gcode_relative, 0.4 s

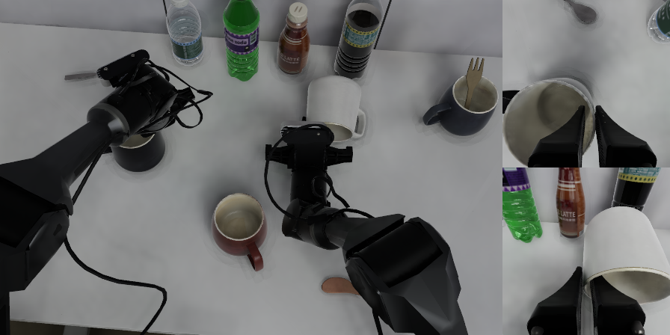R 500 -78 43, 94 2 -35, 5 -100 6, 8. L 465 187 73, 28 16 -95, 58 -81 4, 11. Camera 21 -24 948, 39 4 -92, 10 -100 0

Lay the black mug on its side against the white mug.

T1 G91 G1 X0.4 Y-0.1 Z0.2 A0.0 B0.0 C0.0 S0.0
T2 G91 G1 X-25.8 Y6.5 Z5.5 A-1.5 B5.8 C-23.4 S0.0
